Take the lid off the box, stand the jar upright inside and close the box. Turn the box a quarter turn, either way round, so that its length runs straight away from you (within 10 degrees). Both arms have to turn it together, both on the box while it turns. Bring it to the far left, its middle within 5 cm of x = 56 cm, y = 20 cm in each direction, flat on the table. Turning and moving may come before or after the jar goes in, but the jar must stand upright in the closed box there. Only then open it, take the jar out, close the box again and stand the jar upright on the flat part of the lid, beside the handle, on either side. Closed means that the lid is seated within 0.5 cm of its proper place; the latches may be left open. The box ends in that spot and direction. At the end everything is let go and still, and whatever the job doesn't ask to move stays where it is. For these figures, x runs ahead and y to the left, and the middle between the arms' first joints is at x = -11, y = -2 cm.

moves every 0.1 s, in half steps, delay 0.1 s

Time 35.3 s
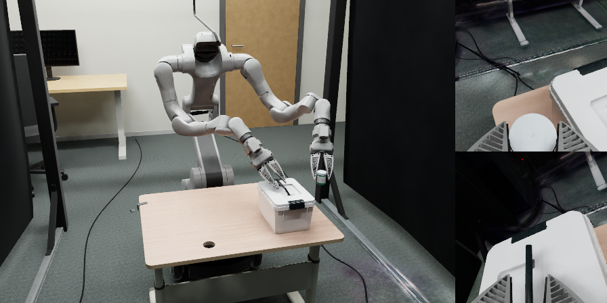C520 R558684646553554435418554479032e454648761 L602680653492571430401501512047e581635785

hold
hold
hold
R489492510 L498500500
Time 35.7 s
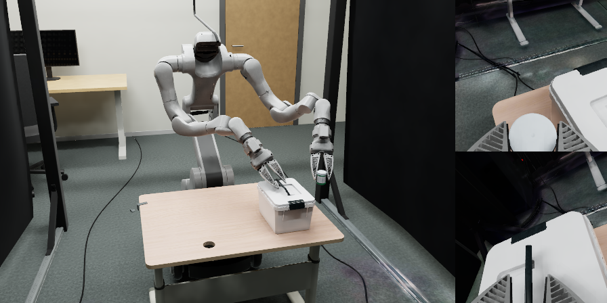C520 R558684646552554434418554479032e454648761 L602680653492571430401501512047e581635785

R481484520
R469474540
R460468552
R439468544494492507500 L488498489e505492495
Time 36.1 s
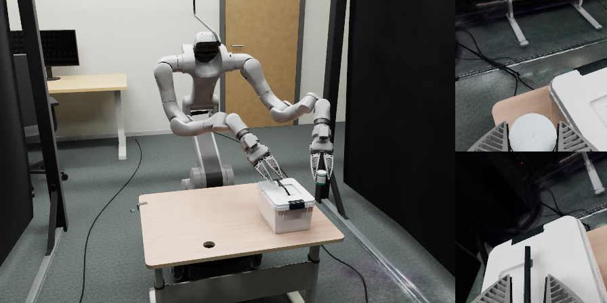C520 R553679650552554434418553479032e450651764 L602680653492571430401501512047e581634785

R421472534485486517500 L477498478e501492486
R400478520477482527500 L466490463
R390482511473478532500e427522504 L452488447
R383484506471476534500e421518501 L443488438
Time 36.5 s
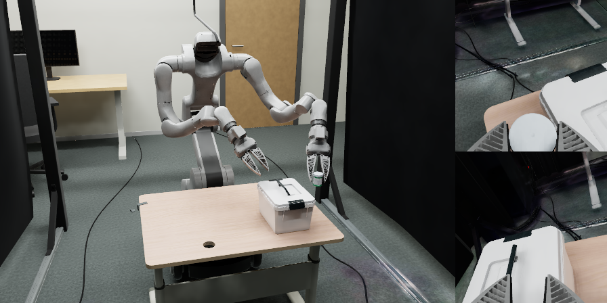C520 R537673655551552432415539465032e438656766 L596681648492571430401501512047e580634781

R388486511471474534500 L442488436
R399488509473478532500 L443486438
R408490504476482529500 L445488441
R435492504484486521500 L460498455
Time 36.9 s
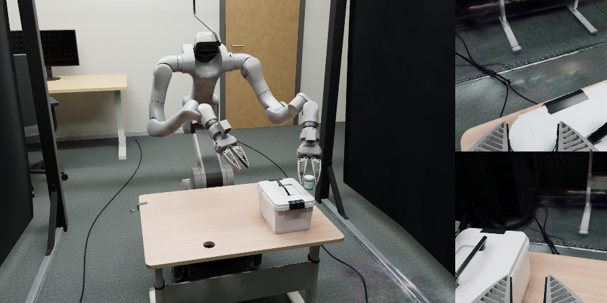C520 R517668656551550430416511447032e421658764 L585680637492571430401501512047e575633771

R450496502488492514500 L473508466
R478498505494496507500 L486516480
R491500504 L491518487
Re488496491 L498520493
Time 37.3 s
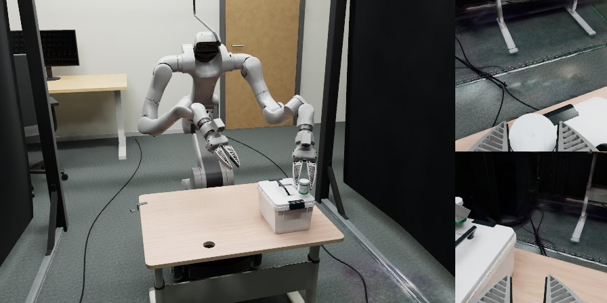C520 R509667656550549429418501442032e411657762 L579682631492571430401500512047e571633766

Re486496490 L500524498e482512498
L502516499500500500523e484512498
L494510499500502500523
L498504500500502500522
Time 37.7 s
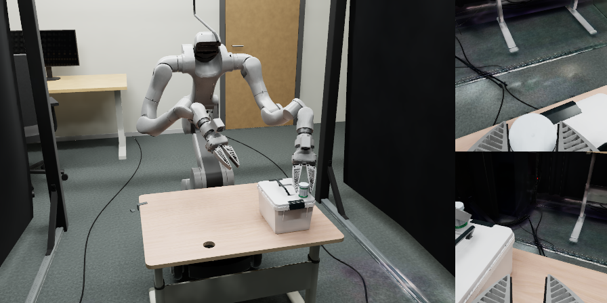C520 R509667656550549429418500443032e409656761 L579685631492571430401501512055e569635766

L500502500500500500506
hold
hold
hold
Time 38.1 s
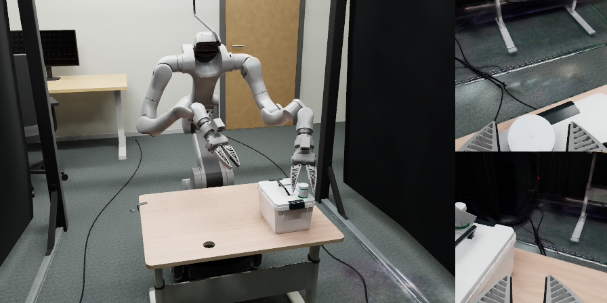C520 R509667657550549429418500442032e409656761 L579685631491570430401500513068e569635766

hold
L503490511
L505480522
L509464539
L512456550
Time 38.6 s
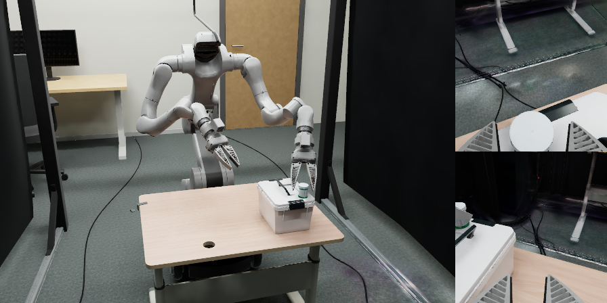C520 R509667657550549429418500442032e409656761 L579682633491570429401500513068e570636768

L515454562498500500500
L516458568496500499500
L518464583492500500500
L519468598487500501500
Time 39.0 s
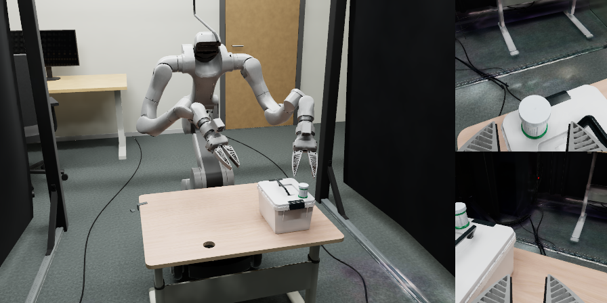C520 R509667657550549429418500442032e409656761 L583672645492568427401501512068e574638778

L513480594487500503500
L506486584489502501500
L497492559494504500500
L494494540496504501500
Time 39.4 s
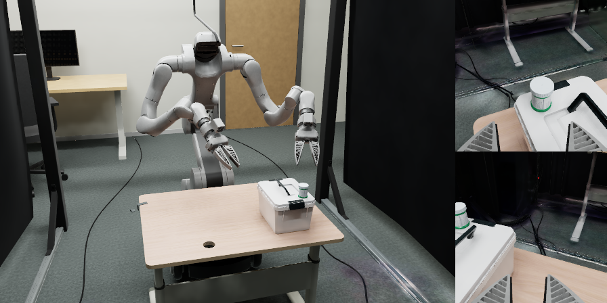C520 R509667657550549429418500442032e409656761 L587667662492561422401501511068e574644795

L495496519
L494498507
L492498500
L494496499
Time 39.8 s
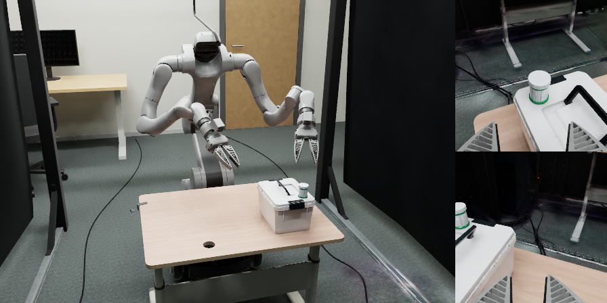C520 R509667657550549429418500442032e409656761 L587667666491561421401501512068e574645800

L494496499
L496498499
hold
hold
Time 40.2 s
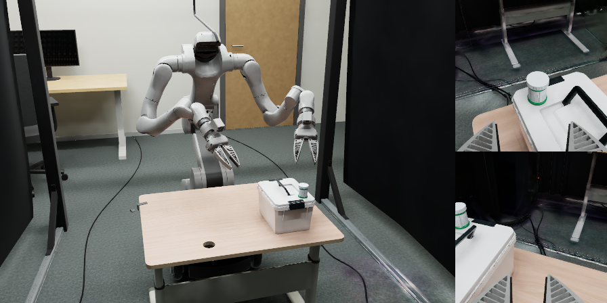C520 R509667657550549429418500442032e409656761 L587667665490560421401501513068e574645800

hold
hold
hold
hold
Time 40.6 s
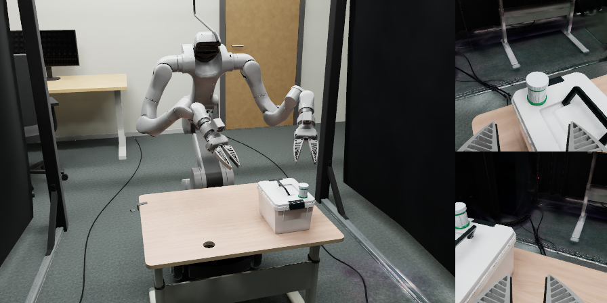C520 R509667657550549429418500442032e409656761 L586666665490560421401501513068e574645800

hold
hold
hold
hold
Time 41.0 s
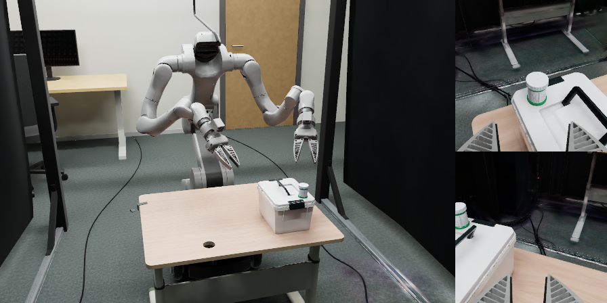C520 R509667657550549429418500442032e409656761 L586666665490560421401501513068e574645800

hold
hold
hold
hold
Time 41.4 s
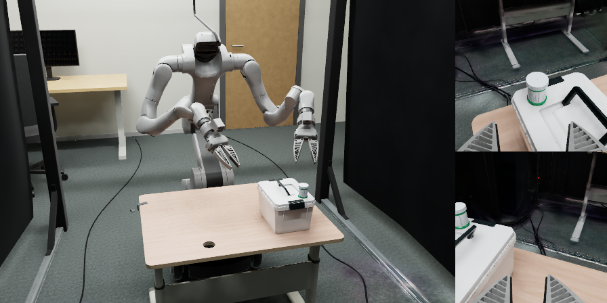C520 R509667657550549429418500442032e409656761 L586666665490560421401501513068e574645800

done
